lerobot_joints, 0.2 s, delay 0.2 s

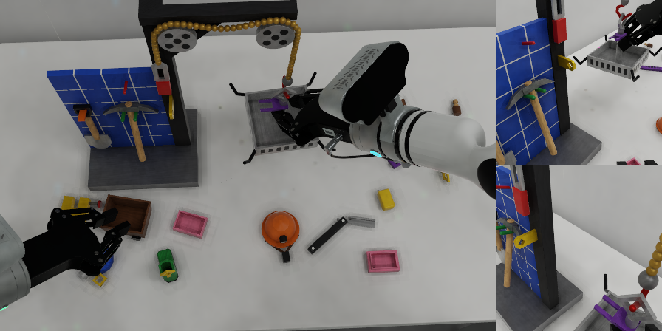R joints 32 106 61 78 -134 35 -13, 462 -23 141, 55 54 -64, 70 -71 0, 24. L joints -66 -101 89 -90 48 104 -6, 315 205 141, 53 -61 -59, -76 -65 0, 17. Camera 102 53 794, 39 -2 -92, -6 -100 0
{"right_j1.pos": 32.2, "right_j2.pos": 106.1, "right_j3.pos": 61.5, "right_j4.pos": 78.2, "right_j5.pos": -134.1, "right_j6.pos": 35.3, "right_j7.pos": -12.7, "right_grip.pos": 39, "left_j1.pos": -65.9, "left_j2.pos": -101.4, "left_j3.pos": 89.1, "left_j4.pos": -90.1, "left_j5.pos": 48.5, "left_j6.pos": 103.5, "left_j7.pos": -6.3, "left_grip.pos": 27}

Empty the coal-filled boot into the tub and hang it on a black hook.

{"right_j1.pos": 31.1, "right_j2.pos": 105.2, "right_j3.pos": 61.6, "right_j4.pos": 80.6, "right_j5.pos": -134.5, "right_j6.pos": 36.5, "right_j7.pos": -11.9, "right_grip.pos": 40, "left_j1.pos": -65.9, "left_j2.pos": -101.4, "left_j3.pos": 89.1, "left_j4.pos": -90.1, "left_j5.pos": 48.5, "left_j6.pos": 103.5, "left_j7.pos": -6.3, "left_grip.pos": 26}
